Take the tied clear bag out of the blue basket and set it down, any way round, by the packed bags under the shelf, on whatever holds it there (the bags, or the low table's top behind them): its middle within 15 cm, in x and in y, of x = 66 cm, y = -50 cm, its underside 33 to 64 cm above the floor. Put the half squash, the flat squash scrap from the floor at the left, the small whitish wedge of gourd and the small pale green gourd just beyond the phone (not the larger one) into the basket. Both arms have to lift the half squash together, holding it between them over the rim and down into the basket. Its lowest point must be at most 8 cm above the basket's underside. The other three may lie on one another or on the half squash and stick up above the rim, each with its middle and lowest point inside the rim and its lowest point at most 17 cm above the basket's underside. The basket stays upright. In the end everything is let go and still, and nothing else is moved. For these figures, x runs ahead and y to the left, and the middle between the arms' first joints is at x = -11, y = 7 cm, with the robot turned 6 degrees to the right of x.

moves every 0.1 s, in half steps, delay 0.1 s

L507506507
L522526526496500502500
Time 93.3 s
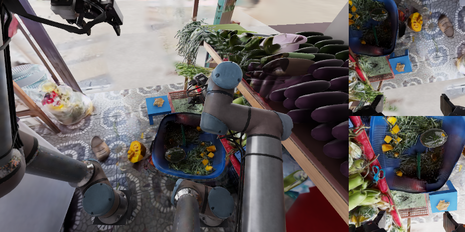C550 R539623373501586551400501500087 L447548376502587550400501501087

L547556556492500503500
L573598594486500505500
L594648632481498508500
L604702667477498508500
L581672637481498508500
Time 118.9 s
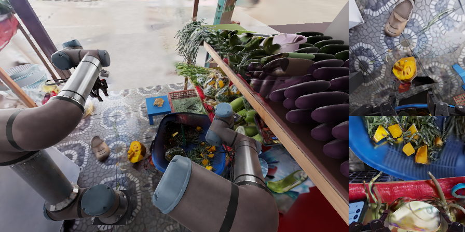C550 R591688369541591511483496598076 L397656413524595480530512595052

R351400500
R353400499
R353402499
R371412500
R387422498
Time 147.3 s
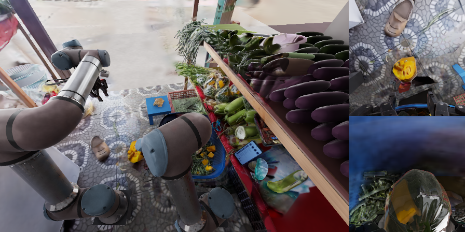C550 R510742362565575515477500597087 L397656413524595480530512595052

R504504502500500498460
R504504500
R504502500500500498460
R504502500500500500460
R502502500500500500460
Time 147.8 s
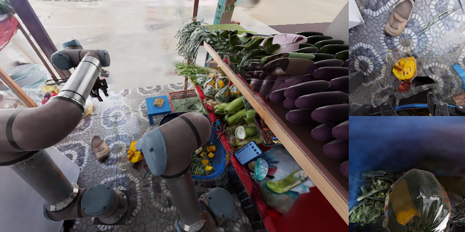C550 R511743362565574516477500597079 L397656413524595480530512595052

R502502500500500500460
hold
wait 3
R504476502
R504450504
R510410517
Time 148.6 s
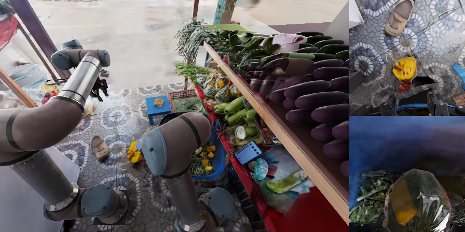C550 R511742362565574516477500597079 L397656413524595480530512595052

R511378533
R514362561
R516354585
R520356607
R516390589
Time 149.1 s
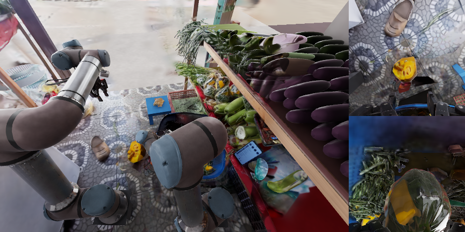C550 R513726368565574515477500597079 L397656413524595480530512595052

R517392597
R517392603
R519384617
R520376627
R515400601
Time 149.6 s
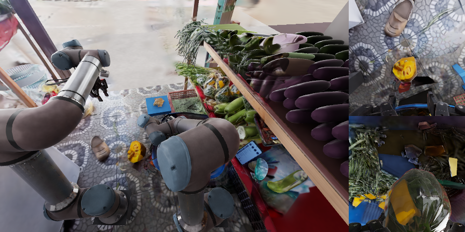C550 R515709383565574515477500597079 L397656413524595480530512595052

R515398603
R518396605
R519386615
R518392609
R517402601
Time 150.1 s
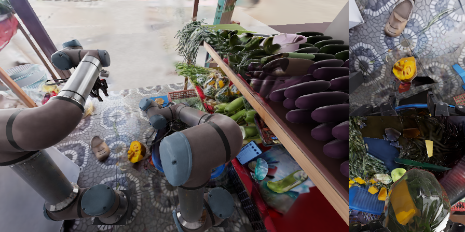C550 R518693399565574516477500597079 L397656413524595480530512595052

R513430573
R508454547
R505472528
R503486514
R501492506
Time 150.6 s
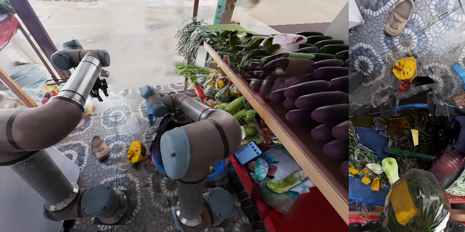C550 R519683410565574516477500597079 L397656413524595480530512595052

hold
hold
R500504496
R500506496
R500506496
R500504496
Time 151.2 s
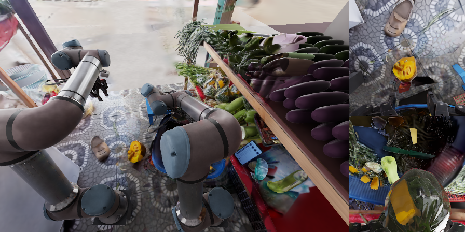C550 R520682411565574516477500597079 L397656413524595480530512595052

R500502496
hold
hold
hold
hold
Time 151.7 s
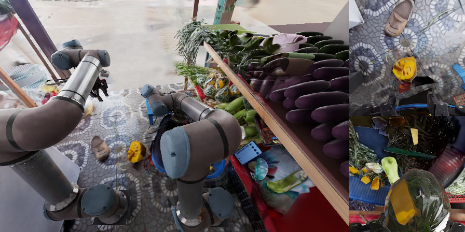C550 R520683410565574516477500597079 L397656413524595480530512595052

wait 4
R503498510
R511494533504496498490
R526486566507490493490
R548478606511484487490
R569464640516480480490
R594450666520478474490
R617436678521478466490
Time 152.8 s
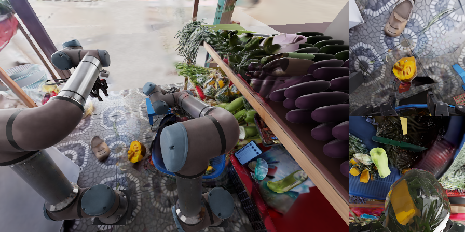C550 R524680421567571523471497596079 L397656413524595480530512595052

R639424678520482460490
R658416666520486452490
R672410647517492448490
R678410620515498446490
R677414590511504449490
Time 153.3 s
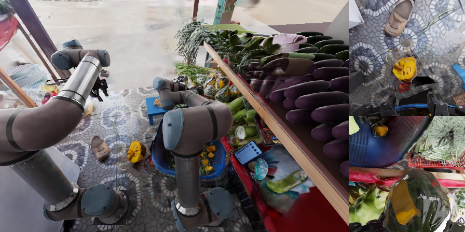C550 R541670445576555536461493592079 L397656413524595480530512595052

R666422563510510453490
R650436538506514457490
R624450521505514465490
R593466508502512474490
R560480502501508484490
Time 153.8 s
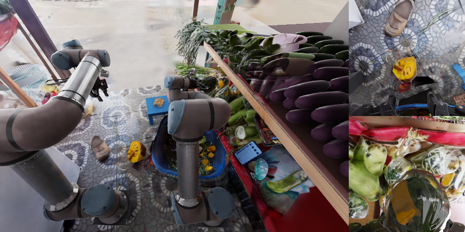C550 R567657457588531535463498593078 L397656413524595480530512595052

R536490501499506490490
R520496500
R510500499
R506502499
R504502500
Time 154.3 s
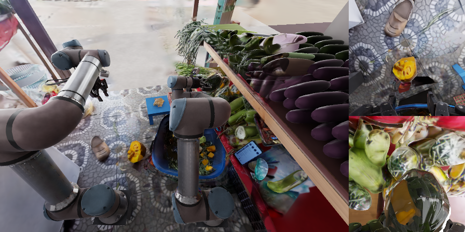C550 R573655457591526533466500594078 L397656413524595480530512595052

R504504500
hold
hold
hold
hold
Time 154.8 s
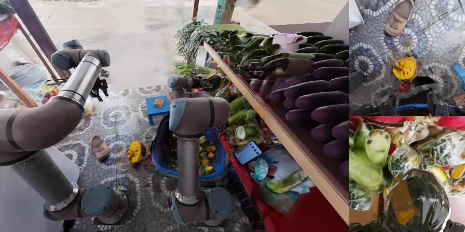C550 R574655457591526532466500594078 L397656413524595480530512595052

hold
R519500514
R572502546500500504490
R642502585
R709500613
R683500596
R699498590500500498490
R669496569
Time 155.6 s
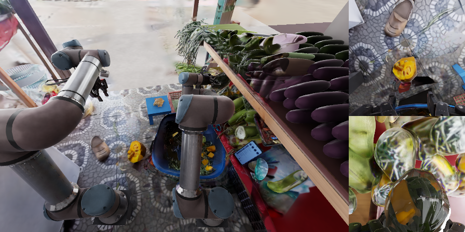C550 R594656469591527532467500594078 L397656413524595480530512595052

R625496549
R581496531
R544498516
R523498508
R510500503
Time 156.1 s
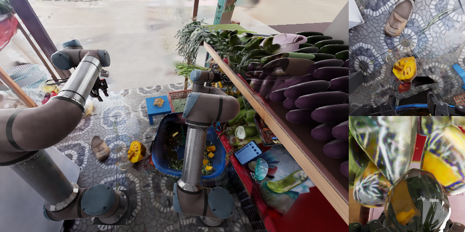C550 R611655476591526532467500594078 L397656413524595480530512595052

R504500502
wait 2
R496500498
R496500498
R496500498
R496500498
R496500498
hold
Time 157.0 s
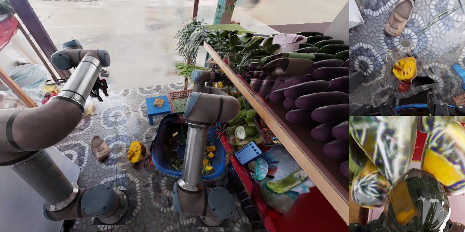C550 R612655476591526532467500594078 L397656413524595480530512595052

hold
hold
hold
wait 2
R502498502502498500514
R502498502502498500510
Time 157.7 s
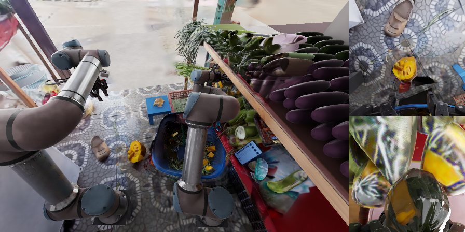C550 R612655476591526532467501594078 L397656413524595480530512595052

R502498502502498500510
R502500500500500500510
R502500500500500500509
hold
hold
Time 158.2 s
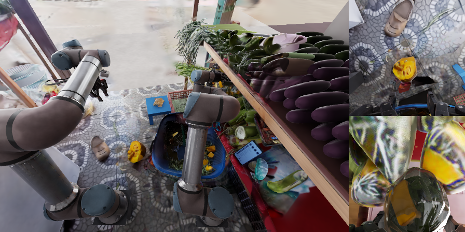C550 R612655476591526533466500594088 L397656413524595480530512595052

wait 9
R475502492
R413504470500500502500
R338504437
R276500400
R309498411
R308496399
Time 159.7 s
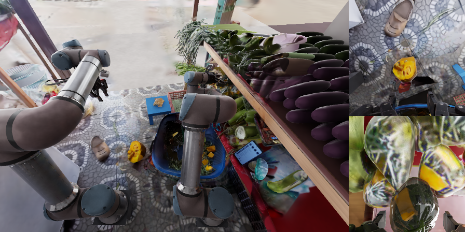C550 R596656470591527533466500594088 L397656413524595480530512595052

R345494412500500498500
R390494434
R430494456
R462496475
R481496488
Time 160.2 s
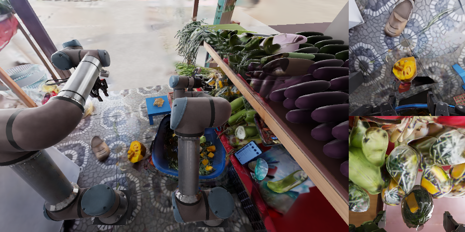C550 R576655459591526533466500594088 L397656413524595480530512595052

R491498495
hold
R504500504
R507500505
R507500505
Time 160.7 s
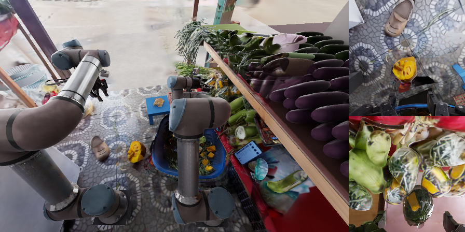C550 R573655457591526533466500594088 L397656413524595480530512595052

R507500505
R506502503
R504504504
hold
hold
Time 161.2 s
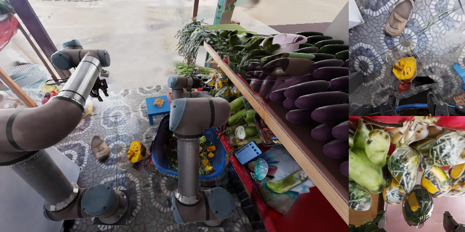C550 R574655457591526533466500594088 L397656413524595480530512595052

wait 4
R480510502498496502500
R431542514495484509500
R352592526486468517500
R255654526476450528500
R281640520478456526500
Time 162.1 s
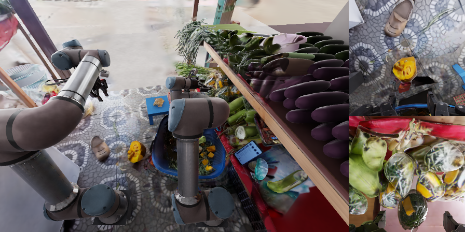C550 R566659459588530537461501592088 L397656413524595480530512595052

R206686497469444533500
R274644489476456526500
R196694451463444534500
R263652451470458527500
R319616458478468520500
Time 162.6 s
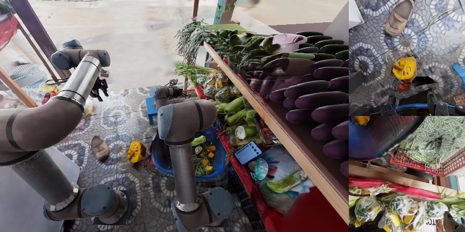C550 R532681460572546552440504580088 L397656413524595480530512595052

R253660408466458527500
R306628421472468521500
R213690348455454530500
R271652368462464524500
R328616393472472519500
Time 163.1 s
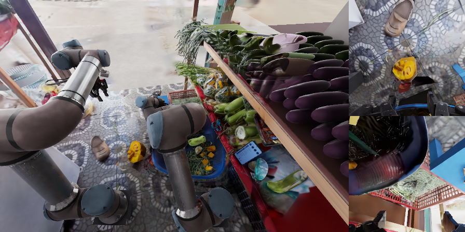C550 R493706448551565556423507563088 L397656413524595480530512595052

R281652325458466524500
R332618357467474517500
R272666266450464523500
R324630307459472518500
R370598349469478513500
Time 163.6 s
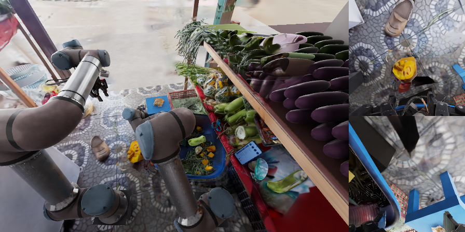C550 R463727425534580549412509548088 L397656413524595480530512595052

R350618289459476514500
R388590333469482509500
R364618259455476510500
R398590308465482507500
R395600271459480508500
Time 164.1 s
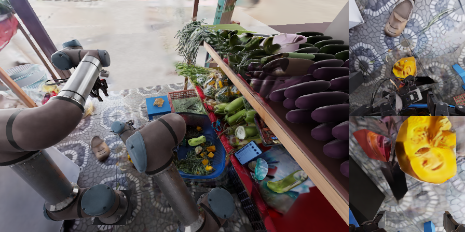C550 R441743397523591535407510535088 L397656413524595480530512595052

R426572326468486505500
R433572315468486503500
R450558346474488502500
R466542387480492502500
R479526426486494501500
